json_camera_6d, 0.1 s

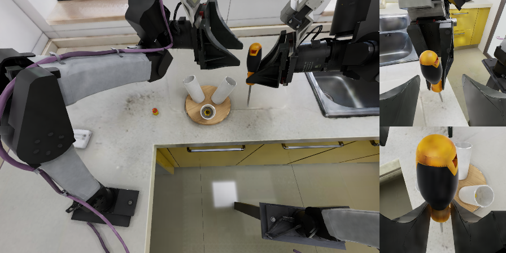R 166 -138 404, -89 -10 45, 34 -80 49, 24. L 107 -172 346, 95 17 -26, -27 86 -43, 55. Camera 555, -5 -41 -91
{"right": {"position": [0.166, -0.138, 0.404], "rotation": [-0.311, -0.588, -0.746, 0.342, -0.802, 0.490], "gripper": 0.024}, "left": {"position": [0.107, -0.172, 0.346], "rotation": [-0.150, -0.483, -0.863, -0.274, 0.859, -0.433], "gripper": 0.055}}

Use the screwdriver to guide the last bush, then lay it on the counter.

{"right": {"position": [0.158, -0.133, 0.399], "rotation": [-0.298, -0.580, -0.758, 0.296, -0.811, 0.504], "gripper": 0.000}, "left": {"position": [0.129, -0.163, 0.356], "rotation": [-0.119, -0.546, -0.829, -0.301, 0.816, -0.494], "gripper": 0.056}}
